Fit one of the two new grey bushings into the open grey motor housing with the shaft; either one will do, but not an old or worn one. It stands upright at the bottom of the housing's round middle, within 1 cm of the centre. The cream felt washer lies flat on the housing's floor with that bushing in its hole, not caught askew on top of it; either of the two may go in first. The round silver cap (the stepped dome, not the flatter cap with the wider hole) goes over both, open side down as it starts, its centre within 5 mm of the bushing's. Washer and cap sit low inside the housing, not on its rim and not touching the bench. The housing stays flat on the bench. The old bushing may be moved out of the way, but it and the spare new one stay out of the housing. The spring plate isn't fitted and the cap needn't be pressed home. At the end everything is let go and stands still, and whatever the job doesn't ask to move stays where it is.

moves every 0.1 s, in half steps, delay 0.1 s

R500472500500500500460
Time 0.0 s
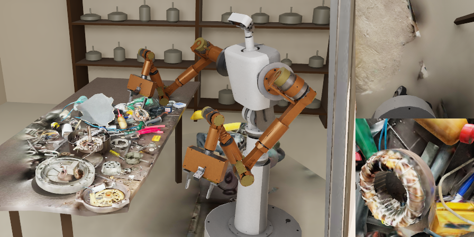C520 R441681793471595487415481549084e478685839 L519699581476597491416484551083e569700617

R497444501500502500460
R496462501500500500463
R496488499499500502479e487488506
R497498501500502500493e496494511
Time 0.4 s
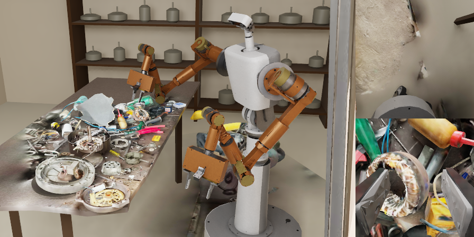C520 R441674793471595486415481549032e474681836 L519699581476597491416484551083e569700617

R497498503
hold
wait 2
R496500505e503500510
R493504521497504501500e507500532
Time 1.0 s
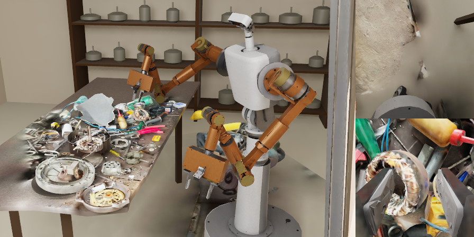C520 R441674793471595487415481549028e474681839 L519699581476597491416484551083e569700617

R485508541497510503500e517496566
R482510562497514503500e525490596
R481506576494516504500e533478620
R480500591494518504500e542460643
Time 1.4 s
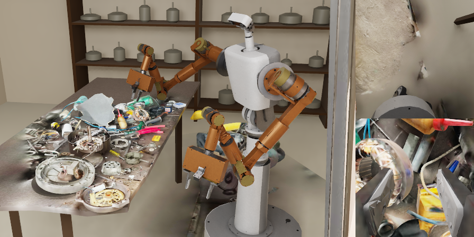C520 R438676803468594486419481556028e477678854 L519699581476597491416484551083e569700617

R485490595494518504500e550438656
R493476591494518504500e555414660
R500462581492516504500e558388657
R509450563491514501500e560360645
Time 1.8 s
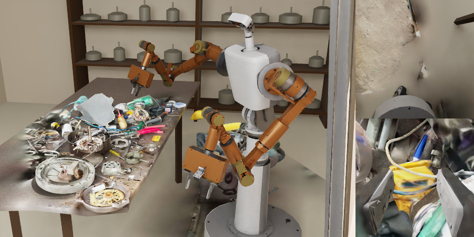C520 R435672821463591485428482567028e487663885 L519699581476597491416484551083e569700617

R517440540490512498500e552332627
R524432509488510493500e541312598
R533430478487508489500e521296565
R543436445485506482500e506290532
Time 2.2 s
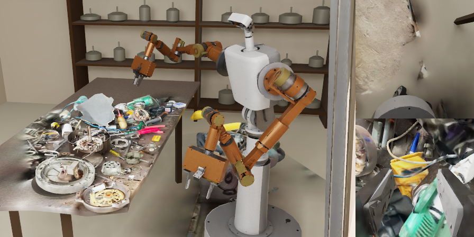C520 R438660827463591480434490574028e497633909 L519699581476597491416484551083e569700617

R551446418485506476500e484292496
R562458395487504472500e465304462
R572478377488506464500e449324435
R577488370488508462500e438350412
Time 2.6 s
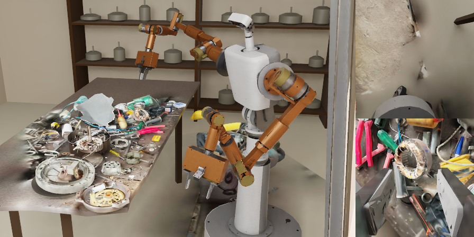C520 R449648809477592469438511578028e494590910 L519699581476597491416484551083e569700617

R581502372490510458500e432378399
R583508377492512459500e431406392
R580516391495510460500e432434394
R569516404498510465500e440454402
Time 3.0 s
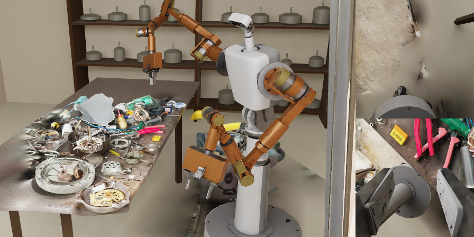C520 R466647782503592461452535581028e481563890 L519699581476597491416484551083e569700617

R561518426500510470500e451472418
R545514446499508478500e466486441
R526510469500504487500e479492465
R510504491e492496487
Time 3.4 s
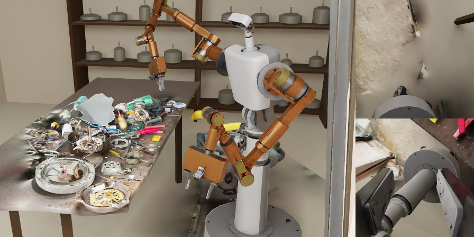C520 R480650764521589459468546583028e470556873 L519699581476597491416484551083e569700617

hold
hold
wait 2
R491506495503500503500e493496485
R471522485514494509500e472494447
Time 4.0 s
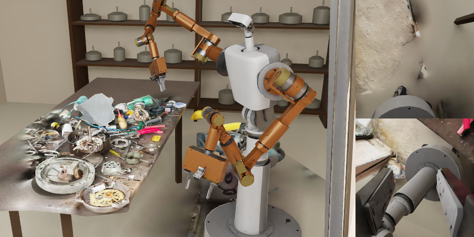C520 R481651763522589460468546583028e468556869 L519699581476597491416484551083e569700617

R448546466524486515500e444500397
R436568443531482520500e423518353
R437586415532480522500e416548321
R452604387530478522500e419584301
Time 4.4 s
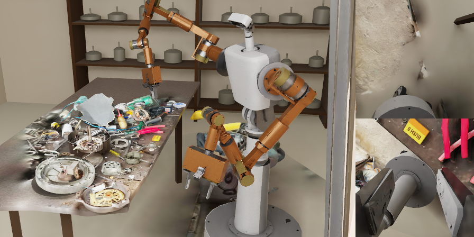C520 R468661754513597478455525586028e457559846 L519699581476597491416484551083e569700617

R477618364527480518500e433622291
R509624357519486513500e456650303
R536620366512494509500e484658333
R553608383509500503500e504650361
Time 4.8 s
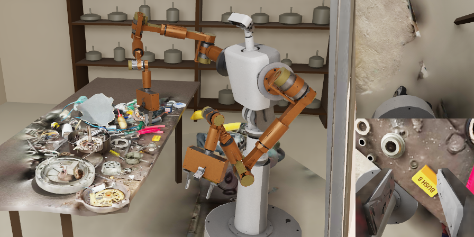C520 R464685725501600496444504583028e445583807 L519699581476597491416484551083e569700617

R552582417506502500500e515620401
R540552453e514574443
R517520483e506528479
R503504497
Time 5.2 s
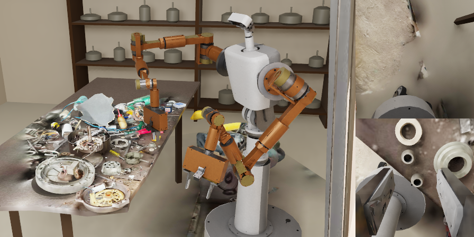C520 R473700710500600500444501583028e447605787 L519699581476597491416484551083e569700617

hold
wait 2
R498512495e502508494
R495532485e505522485
R495534485e505524485
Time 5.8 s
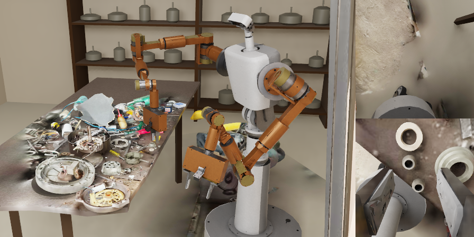C520 R472702709500600499445500583028e447606786 L519699581476597491416484551083e569700617

R500520494e503514491
R502504501
hold
hold
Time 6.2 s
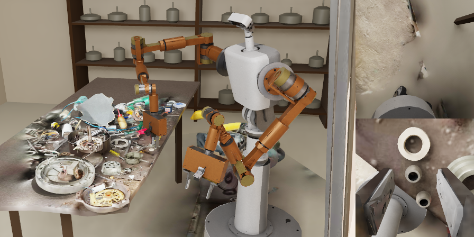C520 R472705708500600500445500583028e447609785 L519699581476597491416484551083e569700617

hold
R503510499e501506496
R504526499e502516494
R508528501e502518494
R506514502e501510498
hold
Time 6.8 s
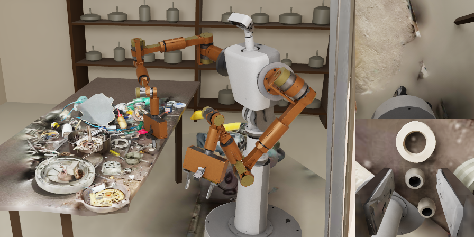C520 R473709708500600500444500583028e448611784 L519699581476597491416484551083e569700617

hold
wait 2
R500500500500500500495
R500500500500500500495
R500500500500500500495
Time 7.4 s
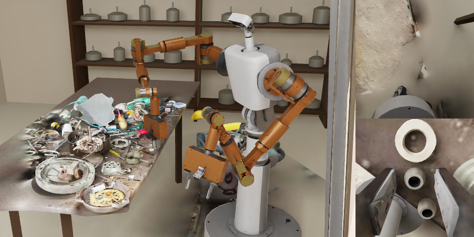C520 R473710708500600500444500583025e448612784 L519699581476597491416484551083e569700617

R500500500500500500495
R500500500500500500495
R500500500500500500495
R498500499500500500495
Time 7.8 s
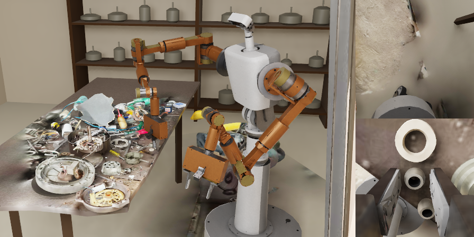C520 R473710708500600500444500583018e448612784 L519699581476597491416484551083e569700617

R500500500500500500495
R500500500500500500495
R500500500500500500495
R500500500500500500495
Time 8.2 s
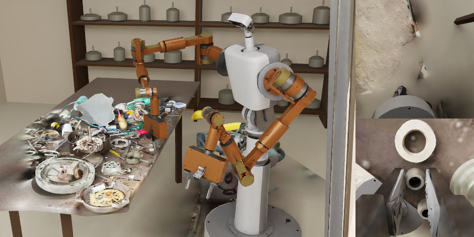C520 R473710708500600500445500583012e448612784 L519699581476597491416484551083e569700617

R500500500500500500495
R500500500500500500495
R500500500500500500495
R500490500500500500507
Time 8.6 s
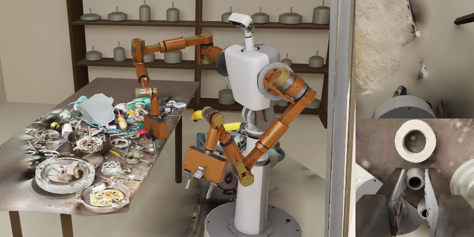C520 R473710708500600500445500583011e448611784 L519699581476597491416484551083e569700617

R500482500
R498462499
R500446500
R501440498
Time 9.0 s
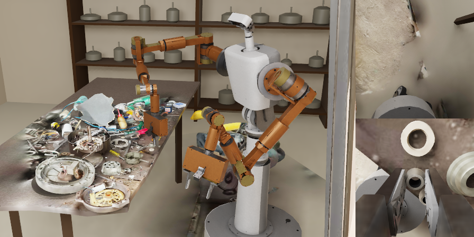C520 R473704708500600500444500583012e448608785 L519699581476597491416484551083e569700617

R498440499
R498466499
R500492500
hold
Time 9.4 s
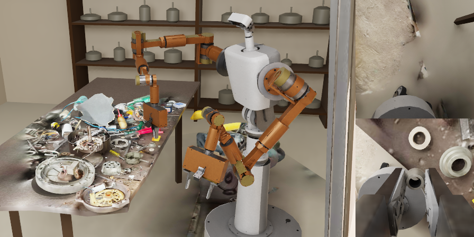C520 R473694707500600499444501583012e447602785 L519699581476597491416484551083e569700617

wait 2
R496500494500502500500e502500494
R488502481500506500500e505502485
R477504464502512501500e512506472
R467508450502518501500e517508459
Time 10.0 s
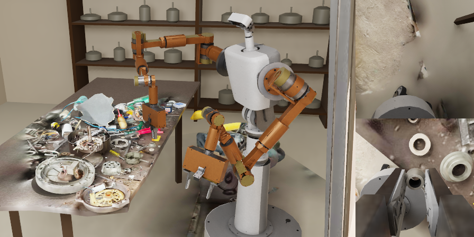C520 R471695705500600500447500585012e448603783 L519699581476597491416484551083e569700617

R460510439500520500500e521508452
R458508434500522500500e528508446
R459508432500526500500e533510439
R459508432500528500500e538512437
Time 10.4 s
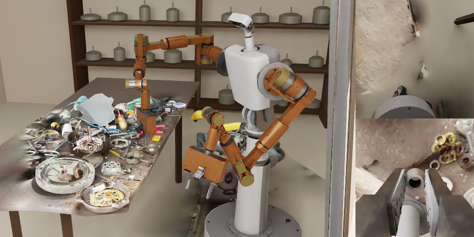C520 R463697694500600500460500592012e452605774 L519699581476597491416484551083e569700617

R459508436500526500500e540512438
R464508442500526500500e540510442
R468506452500524500500e541510447
R474504461500520500500e535508455
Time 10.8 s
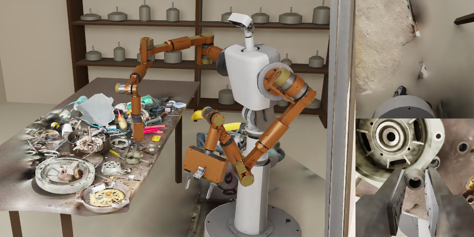C520 R453699679500600500482500598012e461607760 L519699581476597491416484551083e569700617

R479502469498518499500e533506463
R486502480498514499500e522504474
R494502487500508500500e515504482
R499500496e507502492
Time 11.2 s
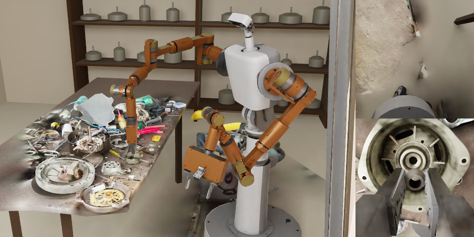C520 R449699673500600500494500600012e467608753 L519699581476597491416484551083e569700617

hold
hold
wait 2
R498518499e503510497
R498548499e510530491
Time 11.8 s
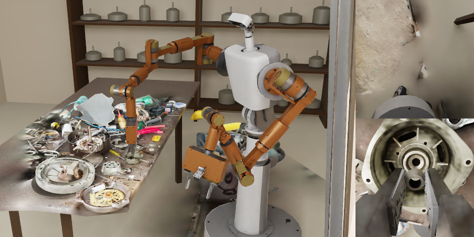C520 R449700673500600500495500600012e468609752 L519699581476597491416484551083e569700617

R503554499e510534491
R503528499e506516496
R500506500
hold
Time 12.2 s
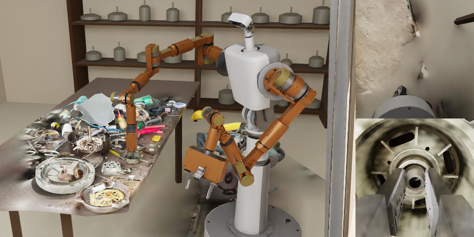C520 R449707673500600500495500600012e469613751 L519699581476597491416484551083e569700617

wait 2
R500500500
R500504500
R500504500
R500504500
R500504500
R502506501
R500506500
R500504500
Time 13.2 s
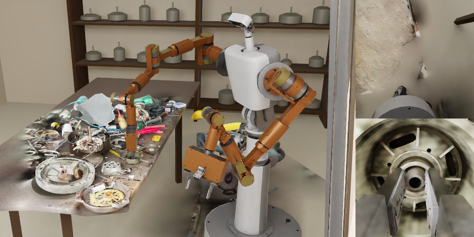C520 R449708673500600500495500600012e470614751 L519699581476597491416484551083e569700617

R503504499
R500506500
R500506500
R500500500
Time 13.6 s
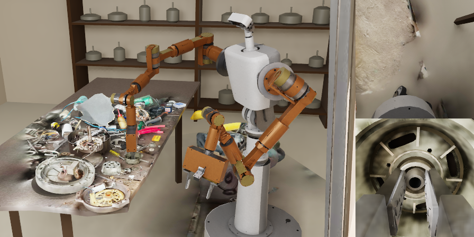C520 R449709673500600500495500600012e470614751 L519699581476597491416484551083e569700617

R500500500
R500500500
R500498500
R499498502
hold
R502500501500500500514
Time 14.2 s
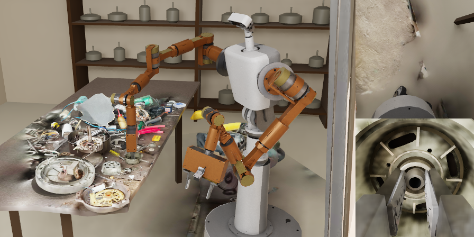C520 R449709673500600500495500600012e470614751 L519699581476597491416484551083e569700617

R502500501500500500508
hold
hold
hold
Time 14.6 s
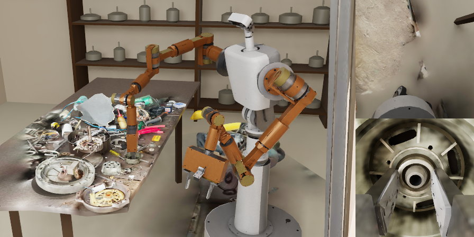C520 R449709672500600500494500600020e469614751 L519699581476597491416484551083e569700617

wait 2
R500490500
R500482500
R498460499
R500442500
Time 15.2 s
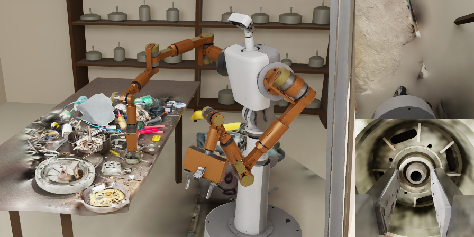C520 R449707672500600500494500600020e469613751 L519699581476597491416484551083e569700617

R498436499500500500513
R498438499500500500513
R498464499
R498492499
